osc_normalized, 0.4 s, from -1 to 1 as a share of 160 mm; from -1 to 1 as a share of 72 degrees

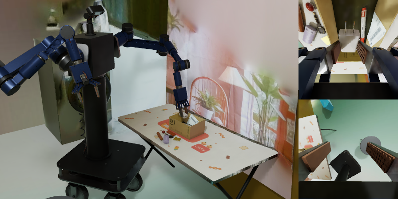R 237 -505 425, 29 1 -96, -65 -73 -20, 75. L 544 154 136, 25 -12 -96, 53 85 3, 36. Camera 941 -1612 897, -32 88 -34, 94 34 0

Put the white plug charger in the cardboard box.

[0.000, 0.000, 0.000, 0.000, 0.000, 0.000, -1.00, -0.081, 0.176, -0.391, 0.068, 0.060, 0.033, 1.00]
